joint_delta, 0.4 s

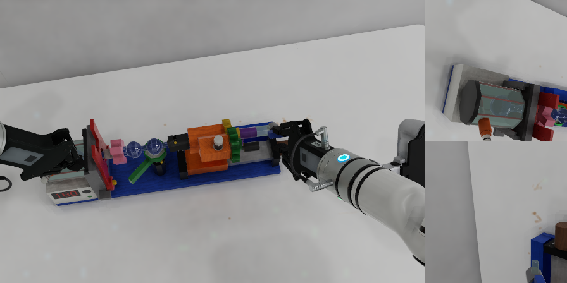R joints 18 103 49 104 -177 51 150, 428 -101 133, 70 27 -66, -69 2 -72, 22. L joints -47 -66 -50 -64 69 -65 -24, 411 202 183, 13 -48 -87, 23 -83 50, 0. Camera 110 55 785, 45 -7 -89, -15 -99 0

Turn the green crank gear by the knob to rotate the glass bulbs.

R634572540603544841525499
